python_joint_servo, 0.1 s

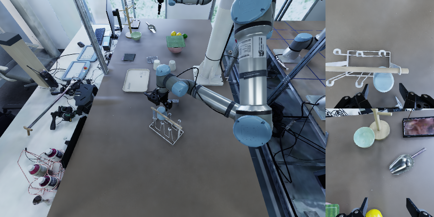R joints 89 -95 100 -81 138 12, 496 -766 245, 15 7 -99, -3 -100 -7, 88. L joints -55 -84 -120 -97 -122 -101, 410 524 177, 3 6 -100, 82 -58 -1, 78. Camera 376 1125 1004, 3 -58 -81, -100 -4 -1
right.servo_j([1.559, -1.653, 1.744, -1.414, 2.401, 0.215])
right.gripper.move(0.088)
left.servo_j([-0.954, -1.468, -2.086, -1.691, -2.123, -1.756])
left.gripper.move(0.078)

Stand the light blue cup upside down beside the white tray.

left.servo_j([-0.929, -1.471, -2.042, -1.741, -2.114, -1.779])
